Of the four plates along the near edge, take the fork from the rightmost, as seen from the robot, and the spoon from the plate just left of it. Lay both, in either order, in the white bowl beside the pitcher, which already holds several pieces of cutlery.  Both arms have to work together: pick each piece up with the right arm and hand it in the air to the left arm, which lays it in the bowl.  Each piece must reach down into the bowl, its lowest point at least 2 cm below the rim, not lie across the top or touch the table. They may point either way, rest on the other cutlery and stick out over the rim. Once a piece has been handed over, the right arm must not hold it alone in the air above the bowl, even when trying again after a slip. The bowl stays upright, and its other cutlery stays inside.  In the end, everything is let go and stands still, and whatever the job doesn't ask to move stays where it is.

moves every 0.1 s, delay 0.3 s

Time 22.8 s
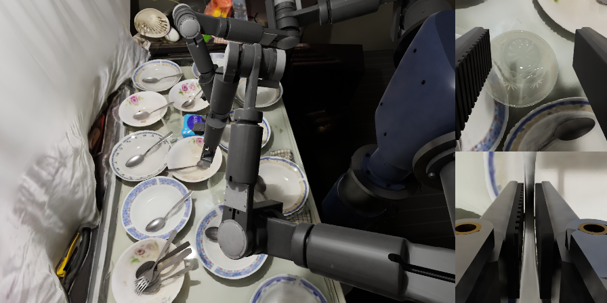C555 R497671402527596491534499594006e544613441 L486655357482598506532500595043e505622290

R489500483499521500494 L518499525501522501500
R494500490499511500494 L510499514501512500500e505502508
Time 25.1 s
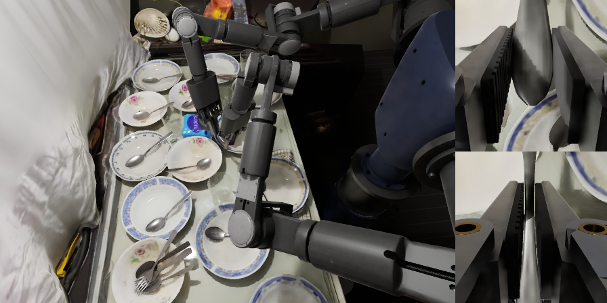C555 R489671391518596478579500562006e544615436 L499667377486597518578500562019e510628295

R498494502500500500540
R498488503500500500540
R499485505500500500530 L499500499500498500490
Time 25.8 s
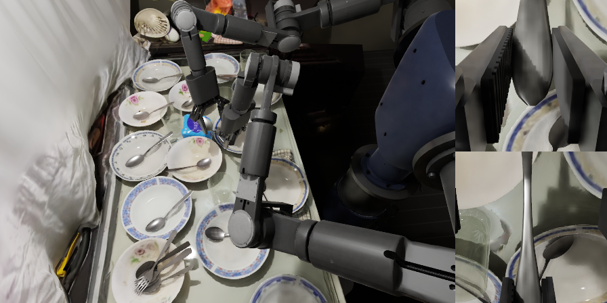C555 R488666392518596478578500562070e544613437 L499667377486597517578500563019e510628295

R531504531 L470501466499463498490
R519503518 L469500464500462498490
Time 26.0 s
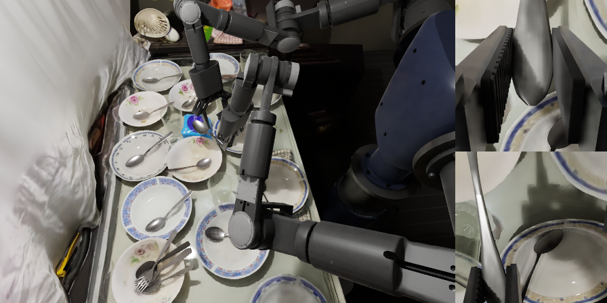C555 R493663395518596477578500562072e545616441 L496667374483597515568500573019e510629294

R506503507 L470500464500462498490
R502501502 L470501464500462498490
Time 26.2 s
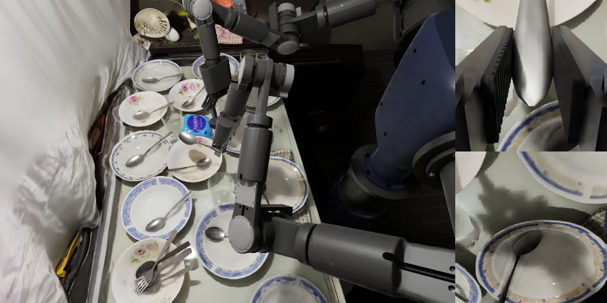C555 R499664401518596478578500562072e547622448 L490667367481598510547500588019e510630292

L470500464500462499490
L470500464500462498490
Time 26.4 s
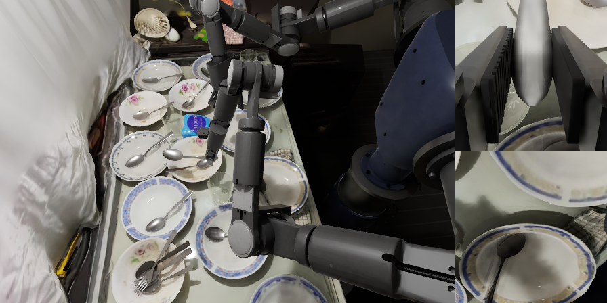C555 R502664404518596478578499562072e548626451 L484667359480598505520499598019e510631291

L470501464500461498490
L469504464501461499490e492494486
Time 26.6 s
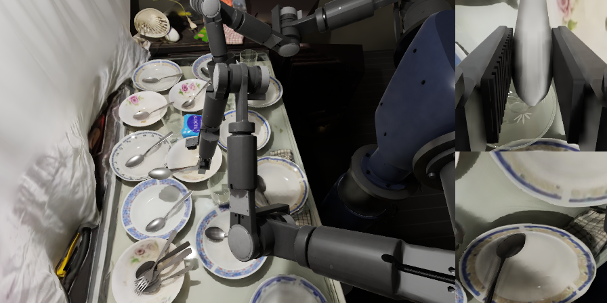C555 R503665404518596478578500562072e548626451 L477667351481598499491499600019e509632290

L470508464501462499490e491494483
L468514461500461499490
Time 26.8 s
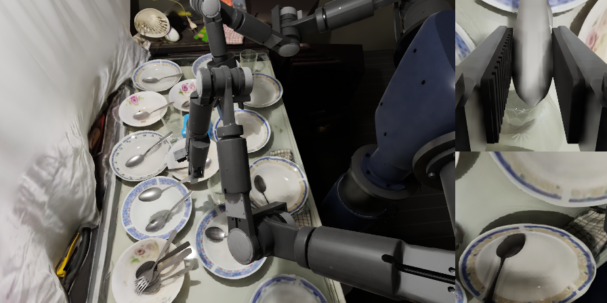C555 R503665404518596478578500562072e548626451 L471668343484598494462499592019e509632288

L469520462501461498490
L472521464502463498490
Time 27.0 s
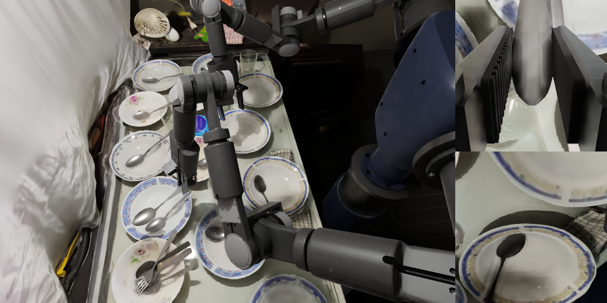C555 R503665404518596478578500562072e548626451 L465669336487599490437499577019e508631286

L474520466501466499490
L482514477500477500490
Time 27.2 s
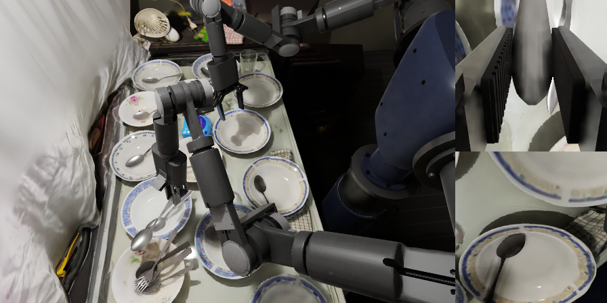C555 R503665404518596478578500562072e548626451 L460671329490599488421499561019e507631284

L491507487500488500490
L496503494500494500490e496496493
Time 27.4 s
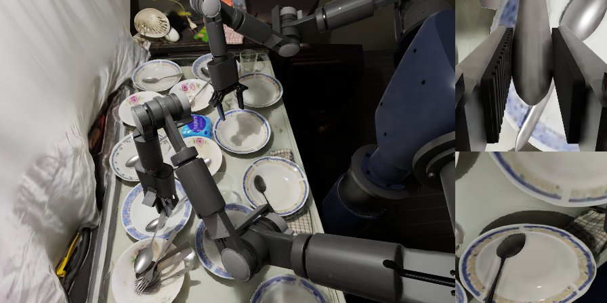C555 R503665404518596478578500562072e548626451 L452677320495599487405500531019e506631281

Re500499505 L499501498e496496494
Re500499505 L498499498
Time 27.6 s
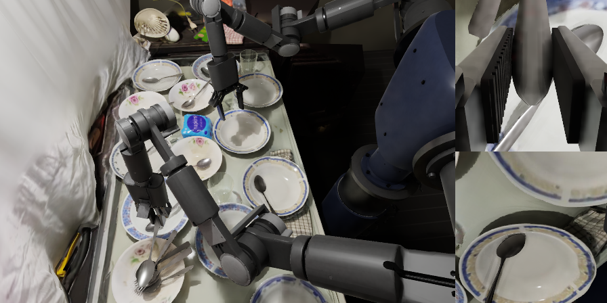C555 R503665404518596478578500562072e548626451 L449679316497599487401500517019e506631280

hold
hold
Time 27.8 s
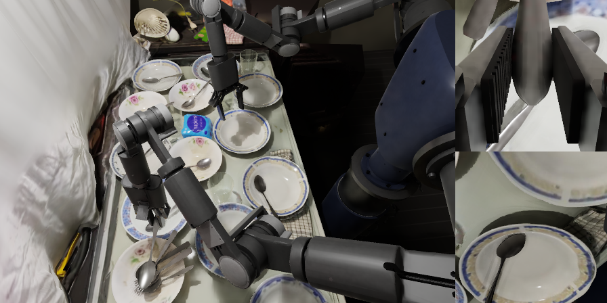C555 R503665404518596478578499562072e548626451 L449680315498599487401500514019e505630279

hold
hold
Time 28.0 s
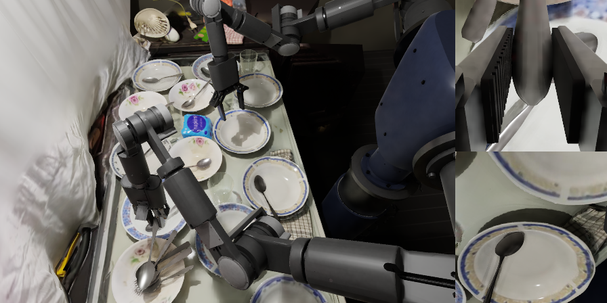C555 R503665404518596478578499562072e549626452 L448680315498599487401499514019e505630278

L500502499
L500503499
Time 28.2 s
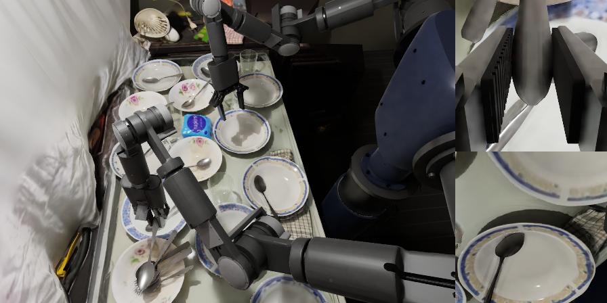C555 R503665404518596478578499562072e549626452 L448680315498599487401499514019e505630278

L500509499
L499514498500500499490
L500518498e500504492
